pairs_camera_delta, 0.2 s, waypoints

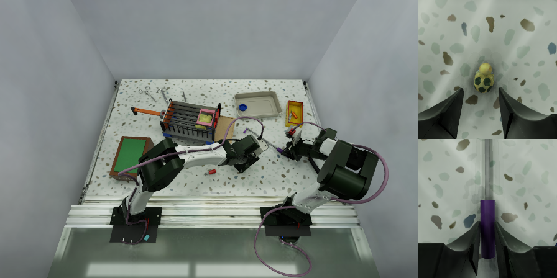R 360 61 930, -59 -12 80, 65 -66 38, 18. L 152 112 889, 47 15 87, 52 75 -41, 44. Camera 860, 0 -49 -87

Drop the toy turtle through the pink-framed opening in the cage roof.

R: position x=+0 y=+0 z=+0 grip=-18 | L: position x=+8 y=+2 z=+7 rotation rx=+0.8 ry=+1.0 rz=-0.8 grip=+1
